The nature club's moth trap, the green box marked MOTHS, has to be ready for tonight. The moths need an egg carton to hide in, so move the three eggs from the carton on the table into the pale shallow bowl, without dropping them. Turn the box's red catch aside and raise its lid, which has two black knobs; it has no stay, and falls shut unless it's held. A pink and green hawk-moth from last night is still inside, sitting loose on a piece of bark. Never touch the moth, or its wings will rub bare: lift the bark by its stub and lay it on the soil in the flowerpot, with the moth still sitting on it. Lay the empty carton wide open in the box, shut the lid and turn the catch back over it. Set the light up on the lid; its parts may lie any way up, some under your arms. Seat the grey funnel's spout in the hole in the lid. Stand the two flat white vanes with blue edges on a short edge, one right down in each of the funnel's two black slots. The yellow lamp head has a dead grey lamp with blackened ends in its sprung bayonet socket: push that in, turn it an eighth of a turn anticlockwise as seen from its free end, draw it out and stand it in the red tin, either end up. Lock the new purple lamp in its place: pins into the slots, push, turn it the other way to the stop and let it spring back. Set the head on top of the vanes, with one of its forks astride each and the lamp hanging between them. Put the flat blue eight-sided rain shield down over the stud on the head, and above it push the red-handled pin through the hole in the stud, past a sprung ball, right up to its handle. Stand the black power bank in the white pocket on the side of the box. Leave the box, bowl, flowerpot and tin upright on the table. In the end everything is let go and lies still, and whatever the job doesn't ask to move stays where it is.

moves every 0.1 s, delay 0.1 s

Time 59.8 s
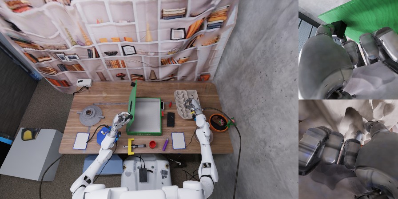C560 R576791409441572538440493420012e593760265 L468743354594466495505500600016e400763248

R447471490502499504491
R445472492502499503491
R442475492
R441477493501499502491
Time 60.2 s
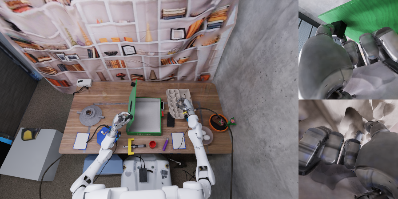C560 R556781405438569539441492420012e588764263 L468743354594466495505500600016e400763248

R439479493
R439481494e484504512
R437485494501500499491e482503515
R436488493
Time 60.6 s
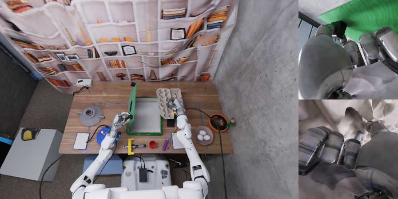C560 R534774402439568540439492421012e580767266 L468743354594466495505500600016e400763248

R433493491500499499491
R435497491500500498491
R436504490500500496491
R436510489499500496491
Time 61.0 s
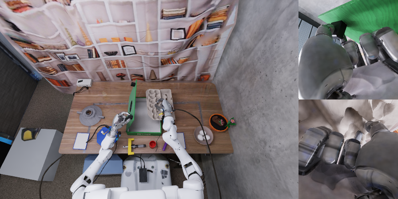C560 R510773397442570541438494422012e568769271 L468743354594466495505500600016e400763248

R441521487498501495491
R444527485498501494491
R453536484498501493491
R460541484498501493491
